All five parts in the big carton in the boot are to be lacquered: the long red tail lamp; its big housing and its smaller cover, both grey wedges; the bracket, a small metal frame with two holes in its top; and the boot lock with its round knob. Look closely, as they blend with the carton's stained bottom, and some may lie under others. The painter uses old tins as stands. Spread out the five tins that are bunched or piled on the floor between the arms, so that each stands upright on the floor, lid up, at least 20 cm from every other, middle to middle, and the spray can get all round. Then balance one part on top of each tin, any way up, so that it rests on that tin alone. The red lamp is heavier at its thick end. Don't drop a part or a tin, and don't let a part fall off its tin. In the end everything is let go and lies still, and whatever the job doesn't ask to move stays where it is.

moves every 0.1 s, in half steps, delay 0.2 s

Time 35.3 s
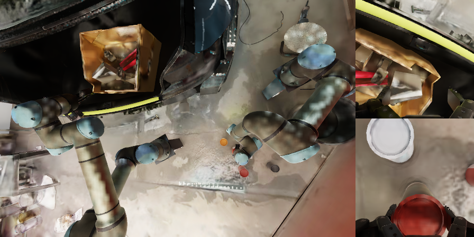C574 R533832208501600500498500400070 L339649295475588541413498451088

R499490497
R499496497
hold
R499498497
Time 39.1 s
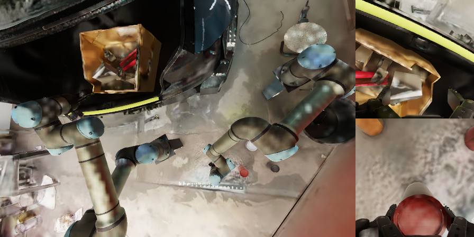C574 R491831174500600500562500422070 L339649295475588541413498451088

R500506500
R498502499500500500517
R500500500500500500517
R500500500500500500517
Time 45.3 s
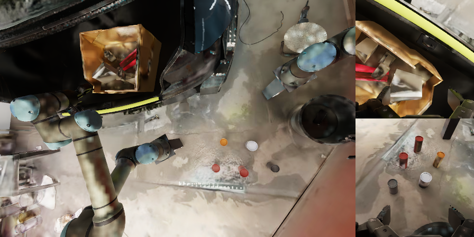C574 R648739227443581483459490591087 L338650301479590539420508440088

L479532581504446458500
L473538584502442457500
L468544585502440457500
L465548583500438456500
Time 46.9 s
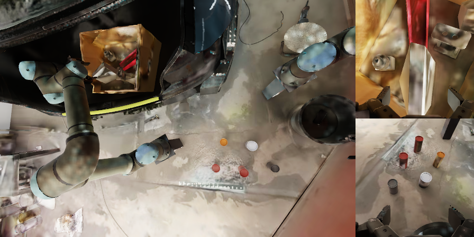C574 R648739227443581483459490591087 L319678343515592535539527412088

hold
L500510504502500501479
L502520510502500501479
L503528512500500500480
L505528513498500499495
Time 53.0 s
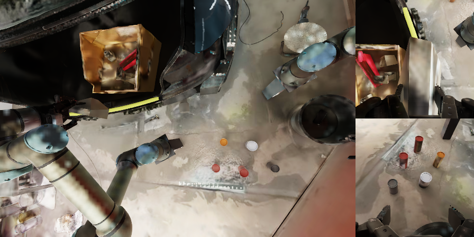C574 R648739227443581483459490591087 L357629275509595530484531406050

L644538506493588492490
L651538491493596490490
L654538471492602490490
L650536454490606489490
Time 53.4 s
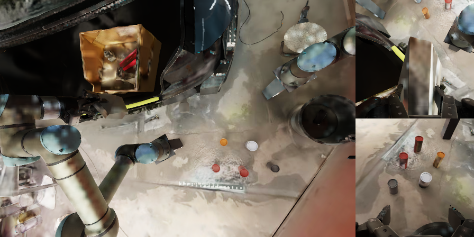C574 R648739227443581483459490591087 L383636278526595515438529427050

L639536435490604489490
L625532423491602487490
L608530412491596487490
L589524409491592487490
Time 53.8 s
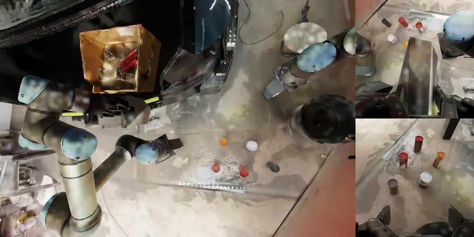C574 R648739227443581483459490591087 L410643270535593488408532478050

L571522411491582487490
L551516420490570489490
L536514431491556491490
L522510446494544493490
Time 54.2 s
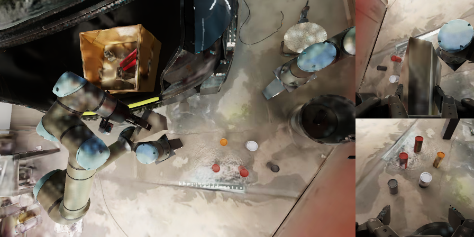C574 R648739227443581483459490591087 L426647253529589464413540528050

L513508466495526496490
L506504487498512499490
L502502496
hold
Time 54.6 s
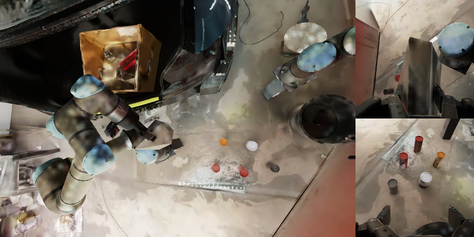C574 R648739227443581483459490591087 L430648245522586454424545547050

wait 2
L507504503500502500490
L527514514502510501490
L559532529502522501490
L594554540504536502490
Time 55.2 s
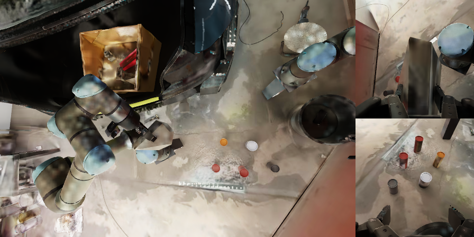C574 R648739227443581483459490591087 L431649245521586454425544549050

L627578540505546502490
L654602528508556501490
L675628506508564501490
L688654477508570501490
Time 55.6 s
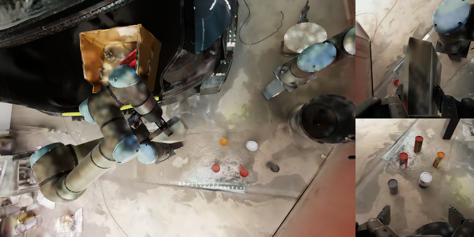C574 R648739227443581483459490591087 L449659251510588453438542566050

L692680444509576504490
L682704407509582504490
L661724371508586501490
L631738342508586501490
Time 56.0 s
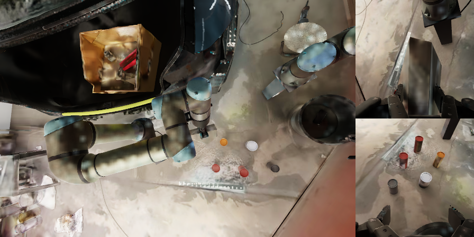C574 R648739227443581483459490591087 L484688246488590459474537589050

L571654392504554500490
L546656385505554502490
L527680367504562500490
L514742318508582501490
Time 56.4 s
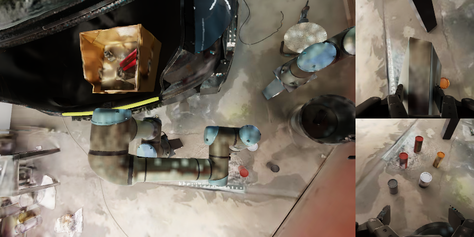C574 R648739227443581483459490591087 L504723224471592472515533593051

L480726335506576501490
L456706355506572501490
L440684381506566501490
L435656407506556501490
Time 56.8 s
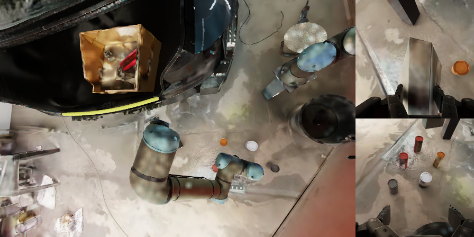C574 R648739227443581483459490591087 L506763194463592492557530577051

L438624433504546502490
L448590455502534501490
L468554474502520501490
L484524491502508501490
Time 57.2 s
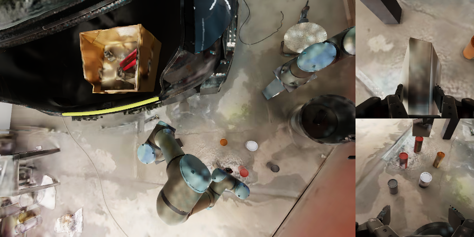C574 R648739227443581483459490591087 L495790177462592508579528554051

L496506500
hold
hold
hold
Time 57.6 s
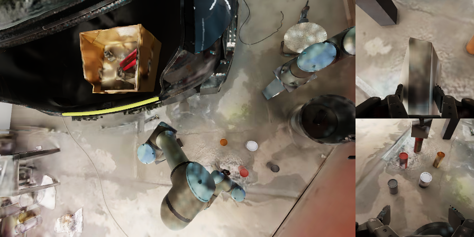C574 R648739227443581483459490591087 L492795175463592510582528549051

L498510504
L499518508
L500518509
L501514507
L501512503
L500514500
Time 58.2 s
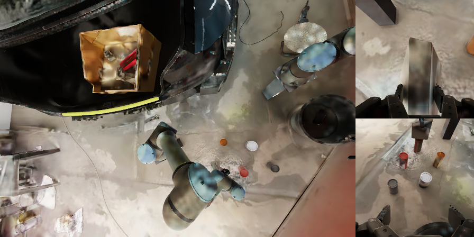C574 R648739227443581483459490591087 L492798176463592511583528549051

L502514501
L502510501
L502506501
L502502501500502500537
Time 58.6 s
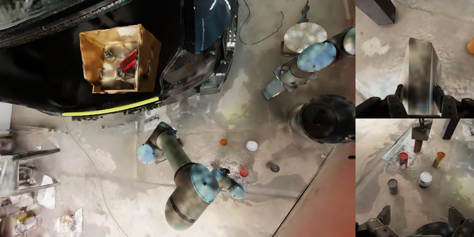C574 R648739227443581483459490591087 L492800176462592511583528549051

L500502500500502500537
L500500500500500500537
L500500500500500500530
L504488502500500500519
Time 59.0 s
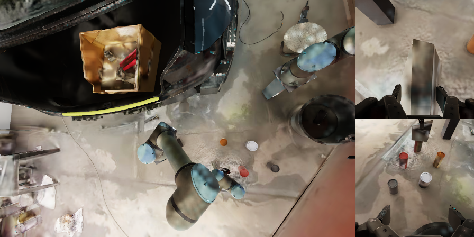C574 R648739227443581483459490591087 L492800176463592511583528548063

L507476503500500500507
L507478503
L507478503
L507476503
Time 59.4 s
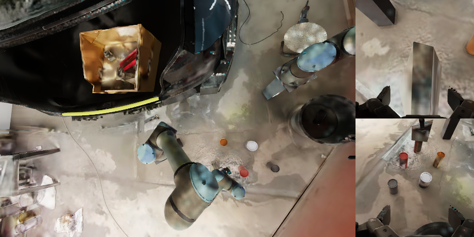C574 R648739227443581483459490591087 L493798176462592511583528549087

L507476503
L504488502
hold
hold
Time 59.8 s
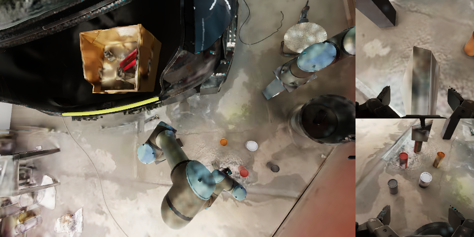C574 R648739227443581483459490591087 L493795177462592511583528549087

hold
L507490503498498499500
L519468515498490499500
L538434537496480498500
L553396561495466498500
L563360590493456497500
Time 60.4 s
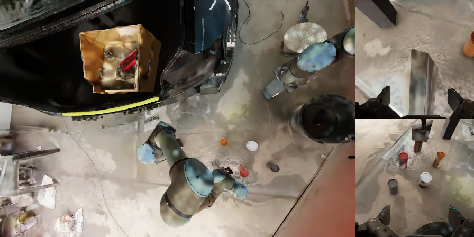C574 R648739227443581483459490591087 L495791179462592509581528552087

L561330618493448497500
L549302645491442496500
L524282671491434496500
L490266687490430493500
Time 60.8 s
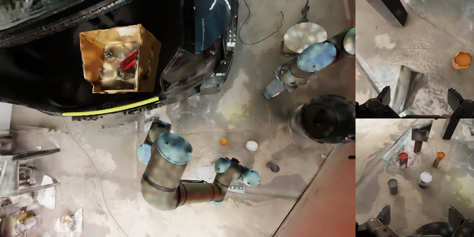C574 R648739227443581483459490591087 L505770193463593497567529568087

L452258693490426493500
L457344623494454495500
L430348616494452495500
L392332618494446495500
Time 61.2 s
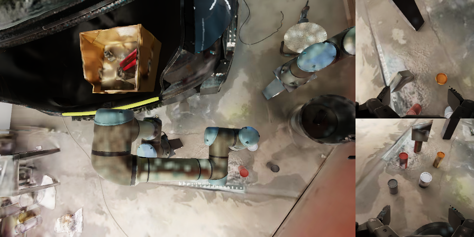C574 R648739227443581483459490591087 L503724229474593475530533590087

L405350604494452493500
L387364581494454493500
L356360567494448493500
L300318570493430490500
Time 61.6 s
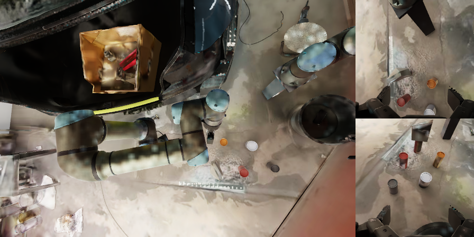C574 R648739227443581483459490591087 L487697248485593465503535593087

L304348530493438490500
L320376500495444491500
L343402478497452492500
L373426465498460495500
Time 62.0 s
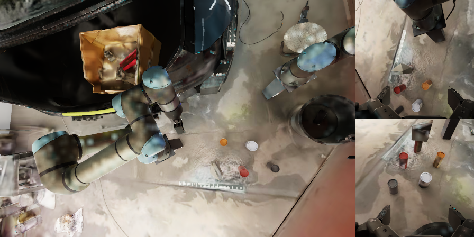C574 R648739227443581483459490591087 L454669258505591460470540587087

L408450465498470495500
L445472475497482497500
L478488490499492497500
L495496498
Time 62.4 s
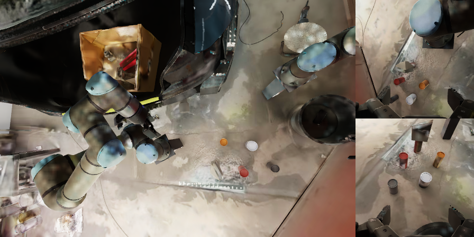C574 R648739227443581483459490591087 L432656252518590461452542577087

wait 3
L502502505
L501504522503492499500
L500510548505480498500
L495516574508468497500
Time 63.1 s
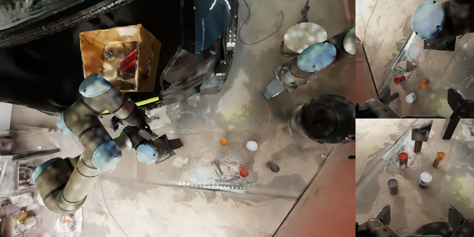C574 R648739227443581483459490591087 L430655252520590462450543575087

L487524597508460497500
L472528615511454496500
L453532628512448497500
L428534636514442498500
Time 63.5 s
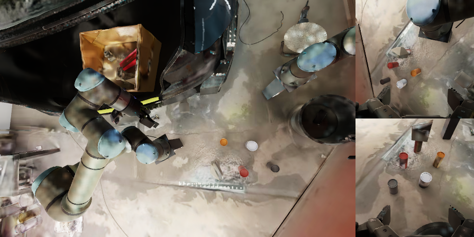C574 R648739227443581483459490591087 L429658263527591469439541568087

L403536636514440498500
L380538630513438499500
L360538617515438500500
L343538600514440502500
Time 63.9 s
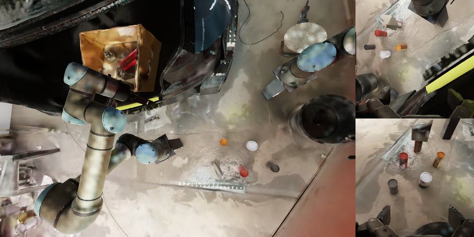C574 R648739227443581483459490591087 L415664291537592492417537543087

L336538577514444502500
L339536555512448503500
L352532536509454504500
L372524521507462503500
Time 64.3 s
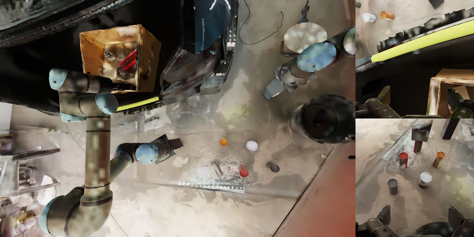C574 R648739227443581483459490591087 L386671308535592515407534512087

L403520511505472502500
L439512503504482502500
L473508501501492503500
L494502499
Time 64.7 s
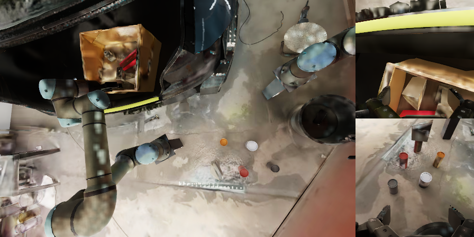C574 R648739227443581483459490591087 L365675312528592527405532492087

hold
hold
hold
hold
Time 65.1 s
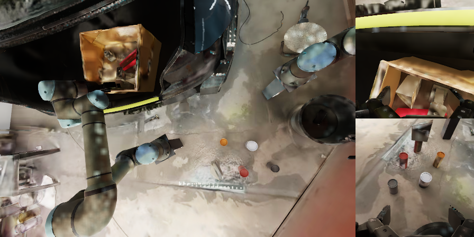C574 R648739227443581483459490591087 L362675312527592528405531490087

L491504516499498502500
L464512556499490508500
L426524616498478519500
L395538670501466527500
L377552705503458532500
L373564719507454534500
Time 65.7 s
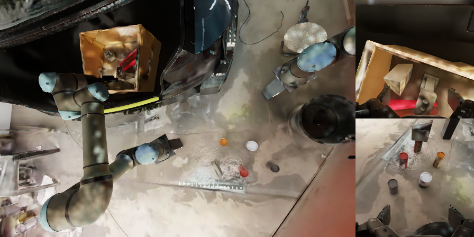C574 R648739227443581483459490591087 L354678326517594529405523481087

L381572714510452531500
L399574689514456528500
L424566650512464521500
L454546593509478515500
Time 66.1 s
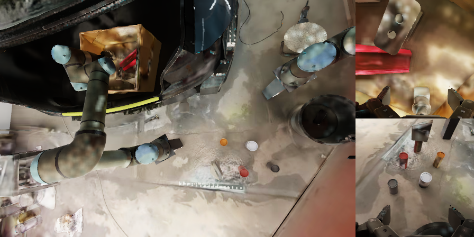C574 R648739227443581483459490591087 L334688360492594534409507458087

L481520542504490506500
L495506511
hold
hold
